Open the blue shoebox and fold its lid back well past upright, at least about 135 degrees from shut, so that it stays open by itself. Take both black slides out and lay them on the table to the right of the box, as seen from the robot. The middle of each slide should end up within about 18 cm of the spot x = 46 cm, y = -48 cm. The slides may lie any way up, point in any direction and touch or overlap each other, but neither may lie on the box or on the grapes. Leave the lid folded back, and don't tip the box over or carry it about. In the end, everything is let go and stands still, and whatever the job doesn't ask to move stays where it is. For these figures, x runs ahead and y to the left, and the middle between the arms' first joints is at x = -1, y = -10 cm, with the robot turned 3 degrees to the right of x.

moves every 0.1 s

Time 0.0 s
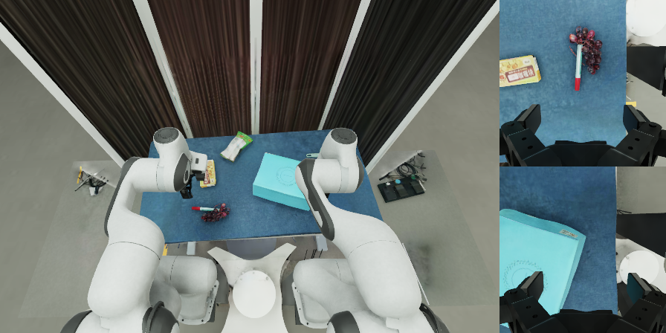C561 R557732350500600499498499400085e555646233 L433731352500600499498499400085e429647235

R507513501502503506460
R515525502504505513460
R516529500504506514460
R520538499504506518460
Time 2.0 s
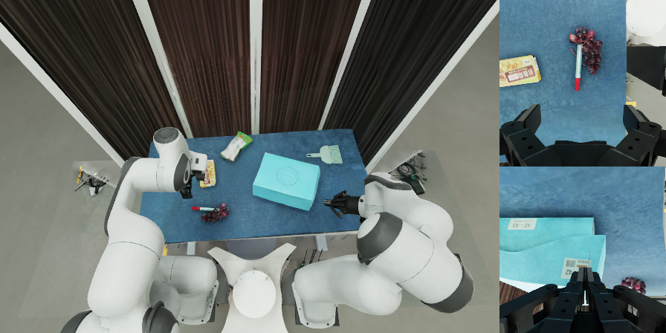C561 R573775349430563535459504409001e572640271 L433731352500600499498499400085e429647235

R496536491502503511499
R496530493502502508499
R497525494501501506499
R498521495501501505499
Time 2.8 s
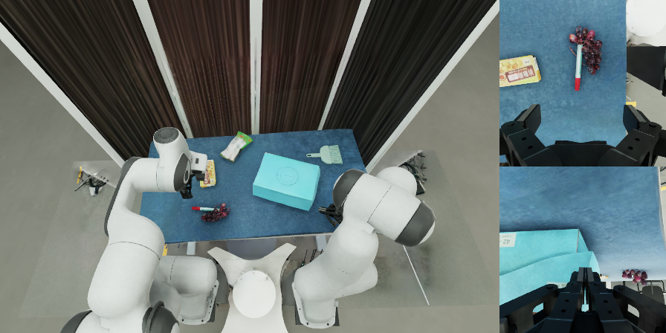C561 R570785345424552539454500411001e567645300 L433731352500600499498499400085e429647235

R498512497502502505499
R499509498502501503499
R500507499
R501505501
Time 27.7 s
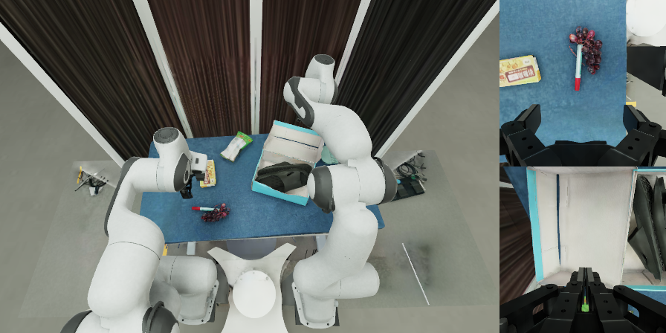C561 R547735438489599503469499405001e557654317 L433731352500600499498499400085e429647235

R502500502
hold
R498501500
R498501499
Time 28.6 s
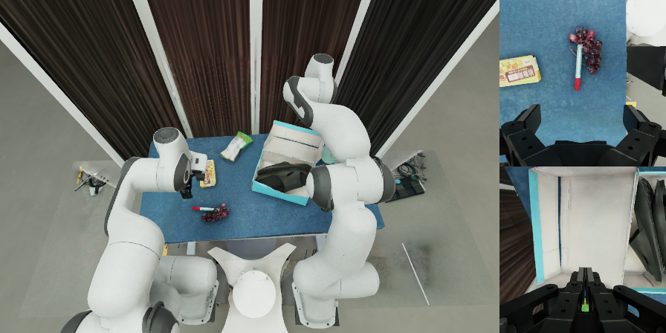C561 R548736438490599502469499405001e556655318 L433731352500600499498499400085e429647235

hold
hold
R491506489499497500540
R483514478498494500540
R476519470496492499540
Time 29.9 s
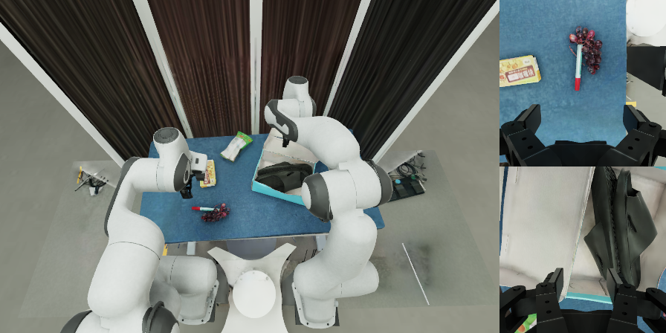C561 R530752416495599487489487401045e551651311 L433731352500600499498499400085e429647235

R476521461498487499500
R476521460498488499500
R476521461498488499500
R478520463499488499500
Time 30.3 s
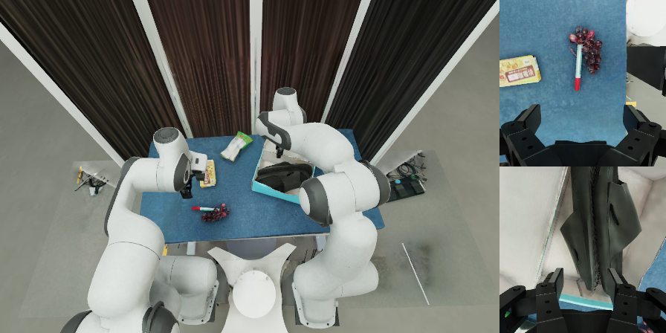C561 R522759406498598482499482402045e549650309 L433731352500600499498499400085e429647235

R484514472500490499500
R487511475500491500500
R490509479500492500500
R491508481500493500500
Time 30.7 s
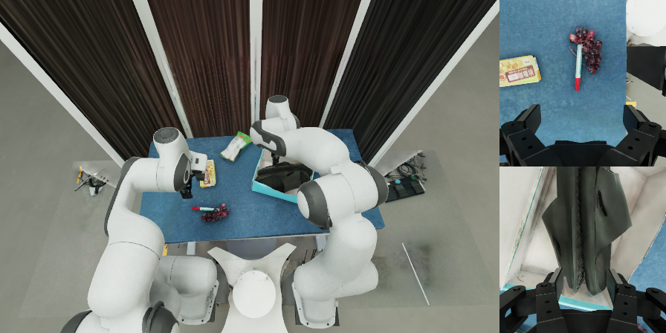C561 R518763399501598479505479402045e548649308 L433731352500600499498499400085e429647235

R492508483501494500500
R492507484501494501500
R493505486501495501500
R495504487501495501500
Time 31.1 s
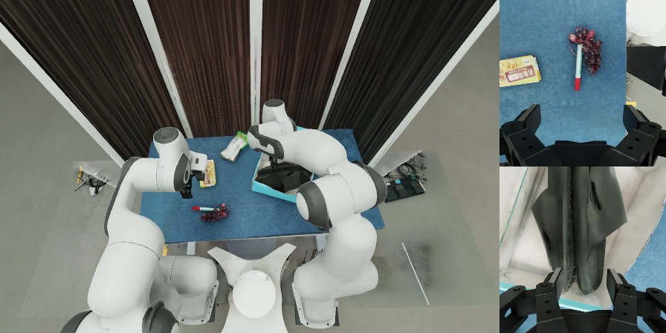C561 R515765396502597478508478403045e547649308 L433731352500600499498499400085e429647235

R495504488501495501500
R495504489502495501500
R495504489502495501500
R497502491502496501500
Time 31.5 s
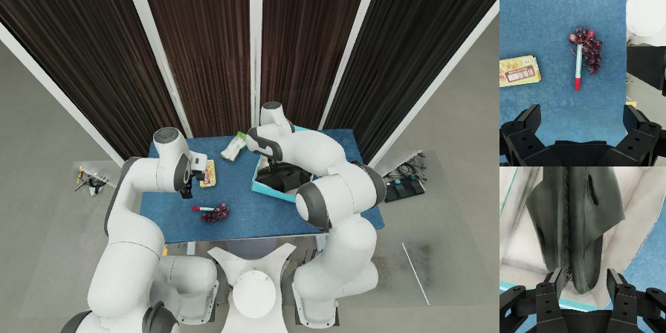C561 R514767394503597477510477403045e547649307 L433731352500600499498499400085e429647235

R499500493502496501500
R500499495502497501500
R500499495502497501500
R500499495502497501500
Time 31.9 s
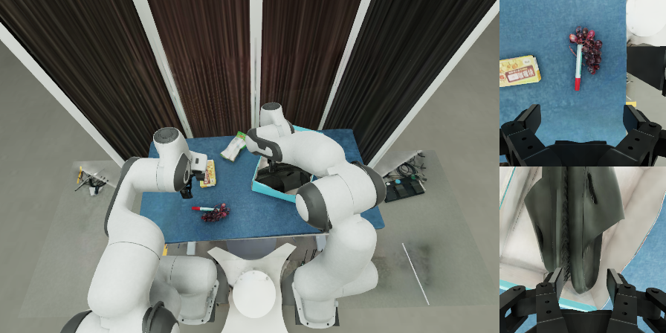C561 R513767393503597478511477403045e547649307 L433731352500600499498499400085e429647235

R500499495
R501499496
R501499498
hold
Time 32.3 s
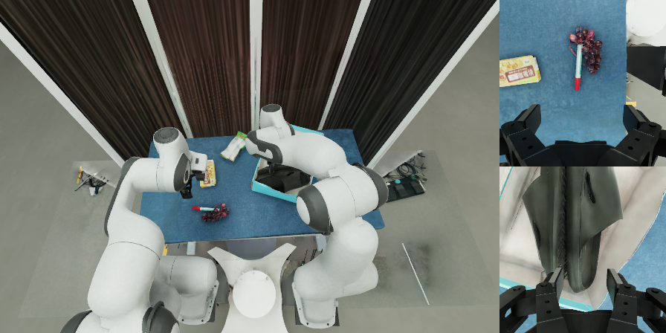C561 R513766392503598479513479403045e547648305 L433731352500600499498499400085e429647235

hold
R501501502
R501501502
R500502502
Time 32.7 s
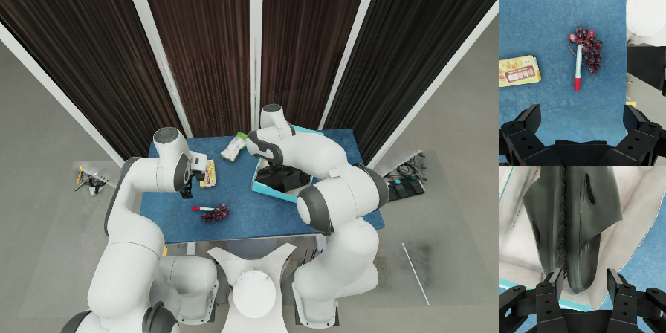C561 R514766392502598479513479403045e547648305 L433731352500600499498499400085e429647235

R499502501
R499502501
R499502501
R499502501
R499502501
R495516498
R491529495
R491530494
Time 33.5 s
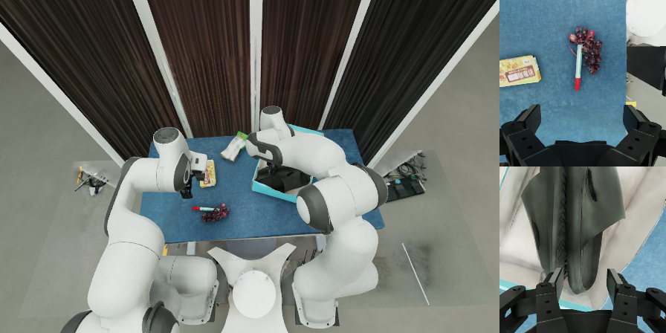C561 R513770391502598479514479403045e547648306 L433731352500600499498499400085e429647235

R491534494
R492535496
R493533499
R495531500
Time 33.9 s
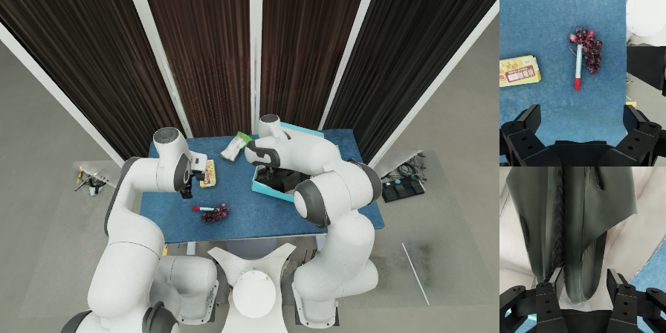C561 R511779390502598479515479403045e546651310 L433731352500600499498499400085e429647235

R497527501
R499524500500503498500
R501521498500503498500
R502521496501503498500
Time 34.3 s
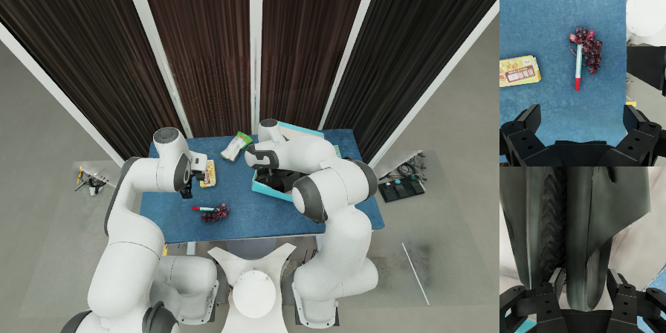C561 R511785390501598478515478403045e545653314 L433731352500600499498499400085e429647235

R502517498501502498460
R502513500500502498460
R501509503500502498460
R501506506500502498468
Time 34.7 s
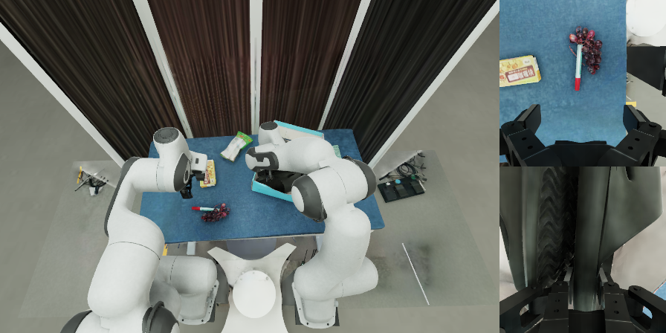C561 R511789389501598479515479403020e545654315 L433731352500600499498499400085e429647235

R500502507500502498478
R500502508500502498483
R503478513500502498483
R505455519500502498483
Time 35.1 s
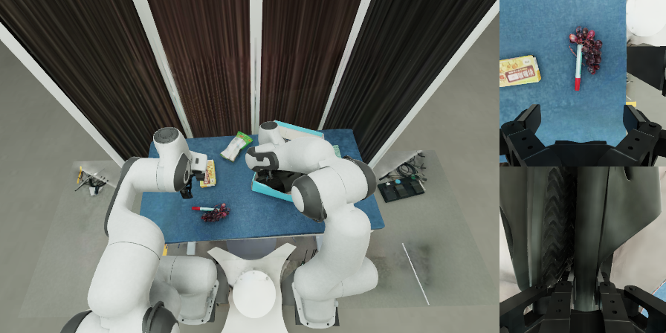C561 R511787390501598479514479403016e545653314 L433731352500600499498499400085e429647235

R506432521
R506414519
R504429511
R503428505
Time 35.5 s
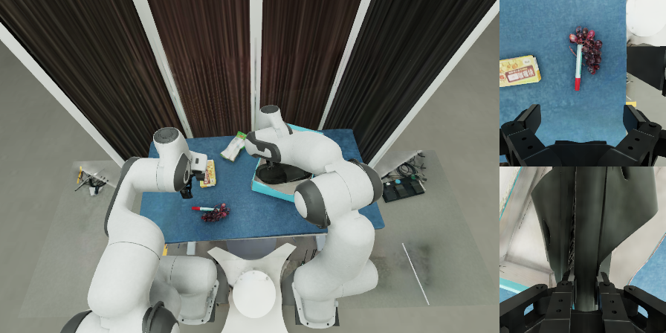C561 R512769396503598481513480403016e546650309 L433731352500600499498499400085e429647235

R502428501
R501446499
R500463499
R499480497
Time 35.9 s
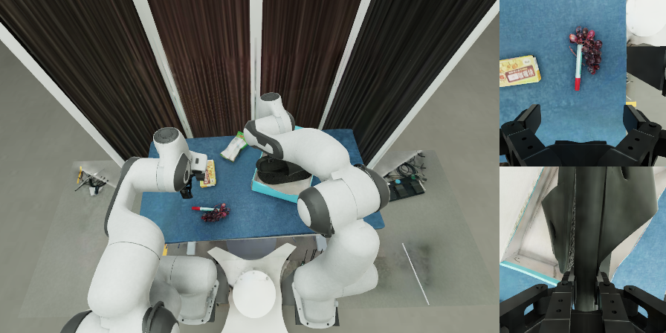C561 R513755397504598482513481403016e547647304 L433731352500600499498499400085e429647235

R499491496497501502490
R499495497498501502490
R498496499
R497497500
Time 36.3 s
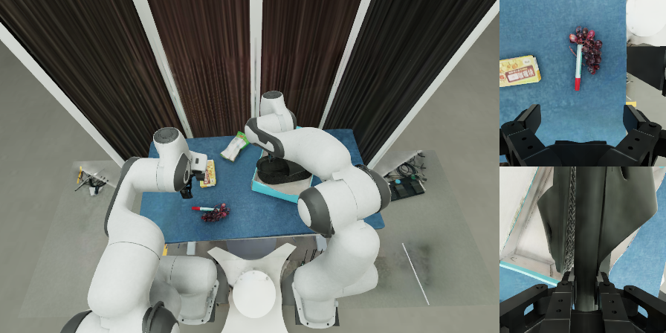C561 R513754396502598479512479403016e547647303 L433731352500600499498499400085e429647235

R497497500
R498498500
hold
hold
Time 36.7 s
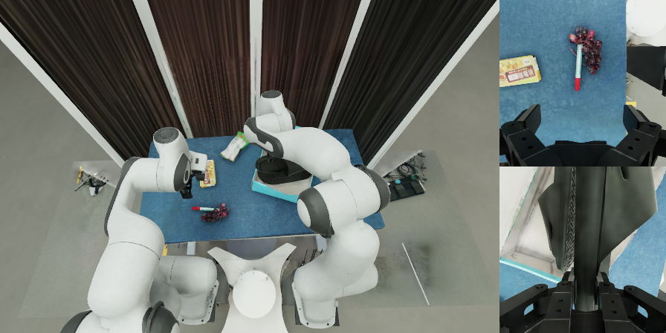C561 R513753396502598479513479403016e547647303 L433731352500600499498499400085e429647235

hold
hold
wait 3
R514497495501496500490
R528494490502492501490
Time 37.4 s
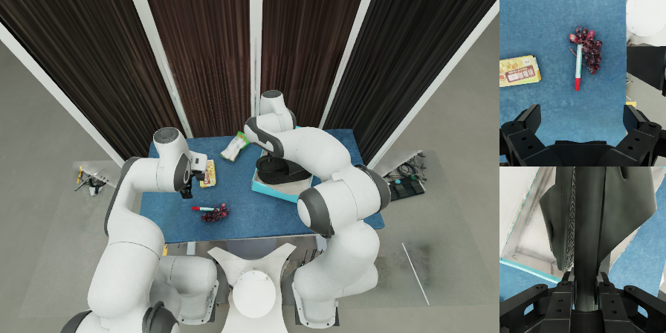C561 R514753396502598479514479403015e547646303 L433731352500600499498499400085e429647235

R541491486503489502490
R538492486503491502490
R541493485504490502490
R541494484505489502490
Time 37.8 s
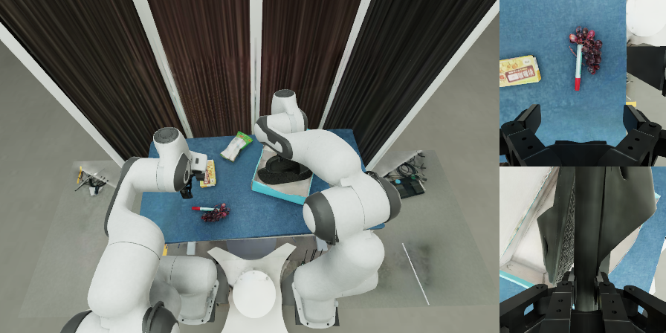C561 R525749394502598481524481405015e550644297 L433731352500600499498499400085e429647235

R544495483505487503490
R535498486505490502490
R537499486506489502490
R539501486506488503490
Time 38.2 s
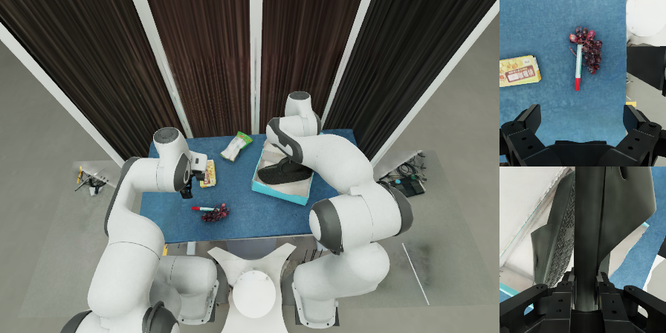C561 R536747391501599483535484408015e553641290 L433731352500600499498499400085e429647235

R543502484506486503490
R536502487506489502490
R537503486506488502490
R538503486507486503490
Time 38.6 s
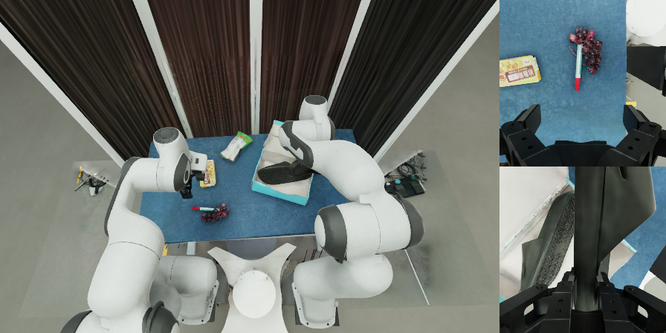C561 R548747388500599487546488412015e555640285 L433731352500600499498499400085e429647235

R543504485507484503490
R534504488506488502490
R536504487506488503490
R537504487506486503490
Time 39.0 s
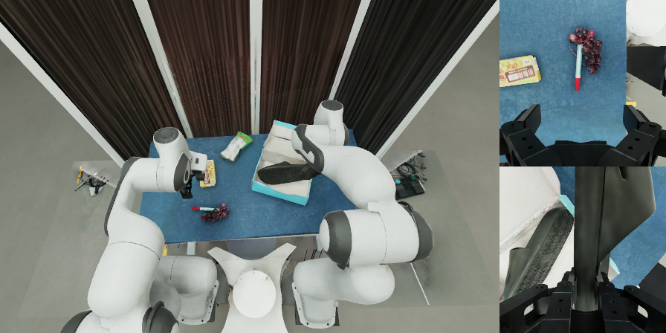C561 R559748385498599490558493419015e557639280 L433731352500600499498499400085e429647235

R542504486507484503490
R532504489506488502490
R534503489506488502490
R535503488507486503490
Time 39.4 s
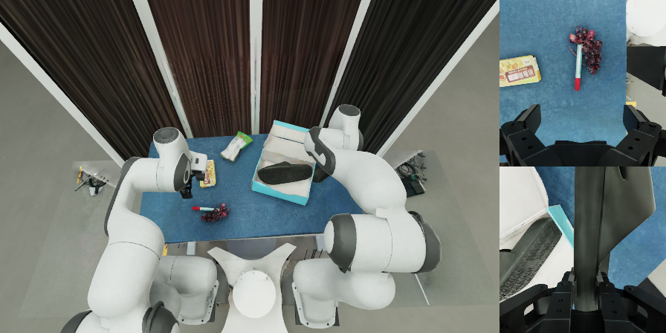C561 R570748382496600493568498427015e559639276 L433731352500600499498499400085e429647235

R540504487507484503490
R532504490506488502490
R534504489506488502490
R535505490507487503490
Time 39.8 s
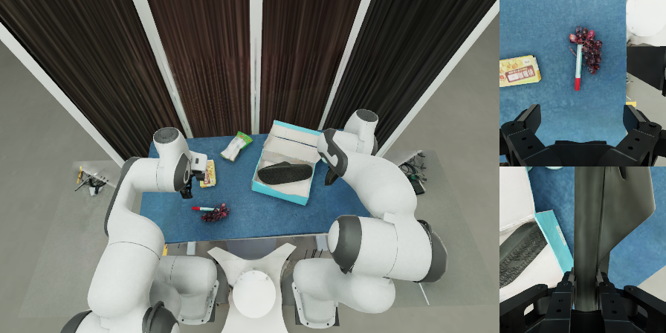C561 R581748379493600496577503436015e560638274 L433731352500600499498499400085e429647235

R541505488507485503490
R532505491506489502490
R534508490506488502490
R534511491507486502490
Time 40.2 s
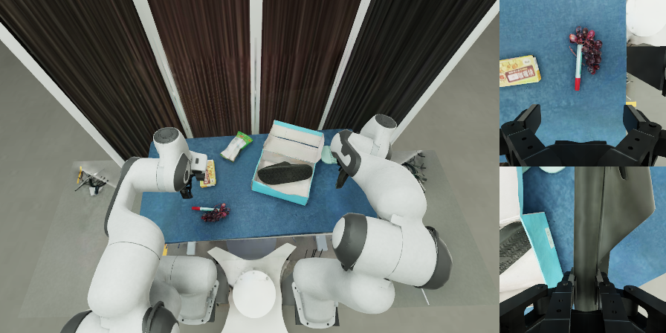C561 R592749376489599499584509447015e562638273 L433731352500600499498499400085e429647235

R539515489507484502490
R533514492506489501490
R532523493505490501490
R529532496504489501490
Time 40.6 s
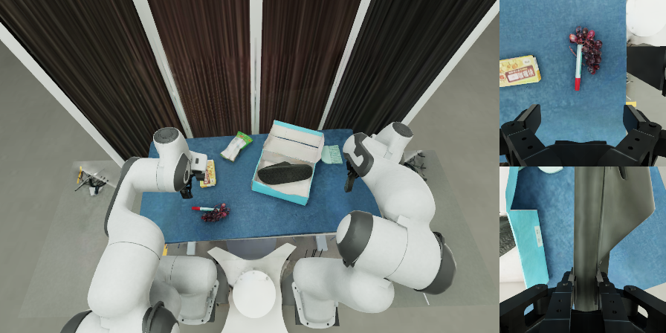C561 R601752372485599503590514458015e564639273 L433731352500600499498499400085e429647235

R531541496504488501490
R525536498503491500490
R519541500502494499490
R512545502502495498490
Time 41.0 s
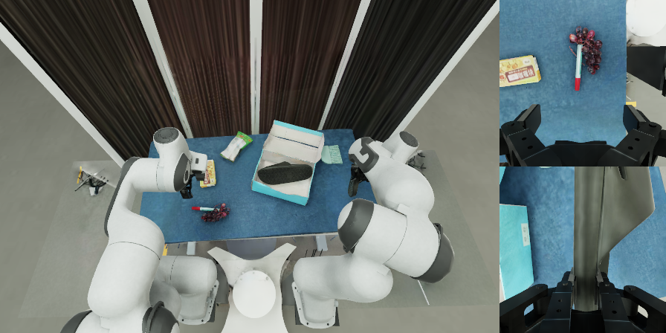C561 R606760371483598504592517466015e566639279 L433731352500600499498499400085e429647235

R508551503502496498490
R507544502501497498490
R506547501500497498490
R506548503501497498490
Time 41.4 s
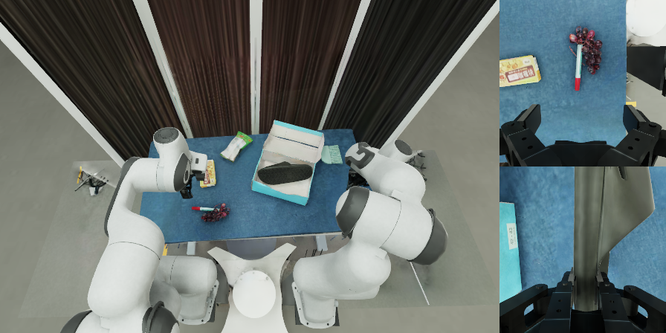C561 R607773371482598504593518469015e567641288 L433731352500600499498499400085e429647235

R505546504501497498490
R504544503501498498490
R504542502
R505531502
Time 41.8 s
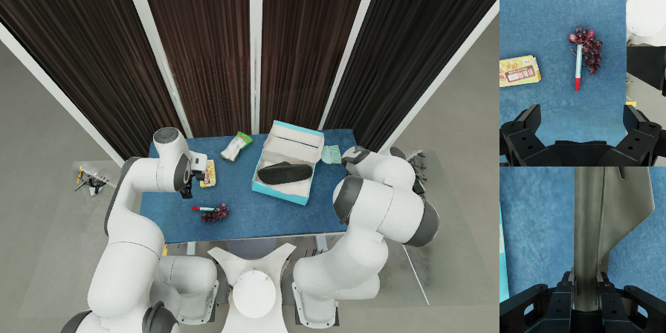C561 R607784371481598505594519470015e567644296 L433731352500600499498499400085e429647235

R505521502
R506512502500499498540
R506508503500499498540
R506507503500499498540
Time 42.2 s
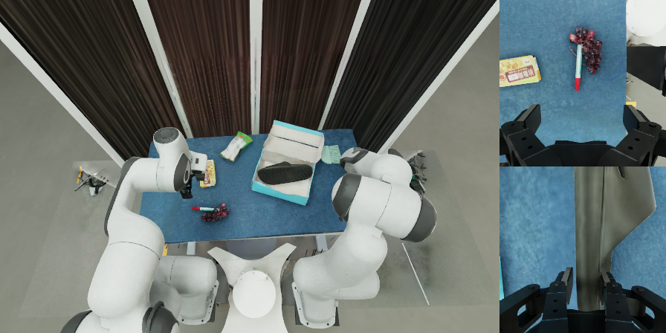C561 R607786371482598504594519470031e567645299 L433731352500600499498499400085e429647235

R506507503500499498533
R509483500500500498524
R512458498500500499516
R498441502498505498518
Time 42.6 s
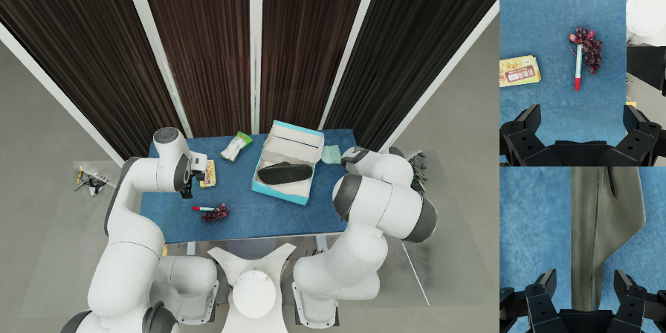C561 R610783373484599505594517471060e567644297 L433731352500600499498499400085e429647235

R480430506496510497511
R462445509495514497509
R450464511494516497500
R445484510493516496500
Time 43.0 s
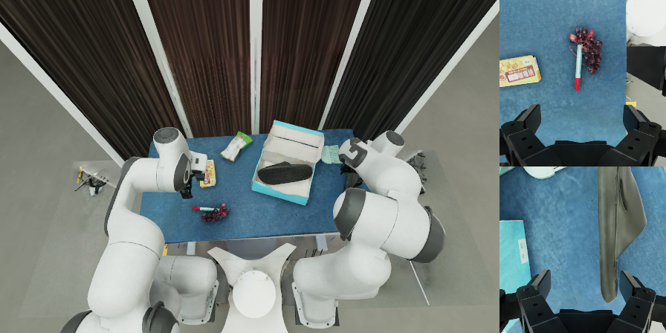C561 R602767378487599504591513460070e565641287 L433731352500600499498499400085e429647235

R456497504493513497500
R459502502493513496500
R461501503493515496500
R459500506493516495500
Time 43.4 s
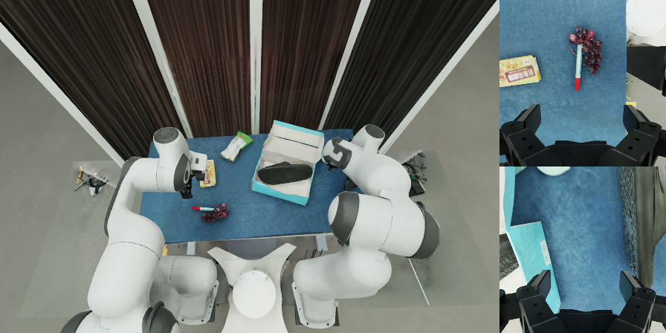C561 R589767382490600500585508448070e562641287 L433731352500600499498499400085e429647235

R465500505494513495500
R463500506493513495500
R463500508493515495500
R461500512492517494500
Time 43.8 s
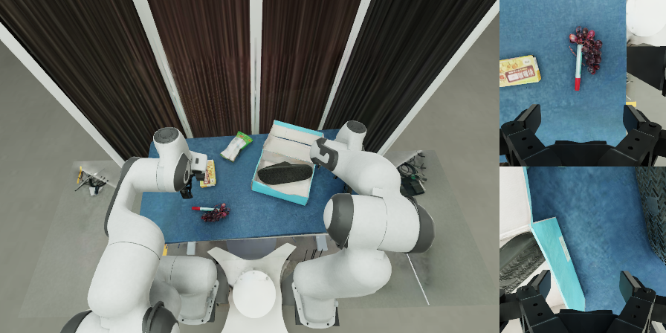C561 R578767384493600498579504438070e560641288 L433731352500600499498499400085e429647235

R469500510493513495500
R468500512492513494500
R468500513492514494500
R464500515492516493500
